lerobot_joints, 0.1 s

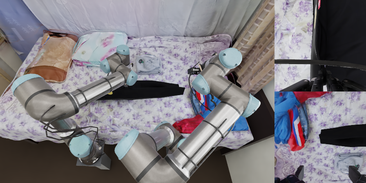R joints 44 -127 110 -94 -69 -42, 373 -357 422, 49 0 -87, 0 100 0, 88. L joints 50 -86 104 -103 -95 45, 436 78 195, -12 -1 -99, 99 9 -12, 9. Camera -190 -33 1071, 55 3 -83, 4 -100 -1
{"right_j1.pos": 44.3, "right_j2.pos": -127.4, "right_j3.pos": 110.3, "right_j4.pos": -94.5, "right_j5.pos": -69.2, "right_j6.pos": -41.9, "right_grip.pos": 100, "left_j1.pos": 49.9, "left_j2.pos": -86.5, "left_j3.pos": 104.2, "left_j4.pos": -102.9, "left_j5.pos": -94.7, "left_j6.pos": 45.2, "left_grip.pos": 11}

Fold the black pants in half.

{"right_j1.pos": 44.3, "right_j2.pos": -127.4, "right_j3.pos": 110.3, "right_j4.pos": -94.5, "right_j5.pos": -69.2, "right_j6.pos": -41.9, "right_grip.pos": 100, "left_j1.pos": 52.7, "left_j2.pos": -82.3, "left_j3.pos": 99.6, "left_j4.pos": -100.3, "left_j5.pos": -96.5, "left_j6.pos": 48.3, "left_grip.pos": 0}
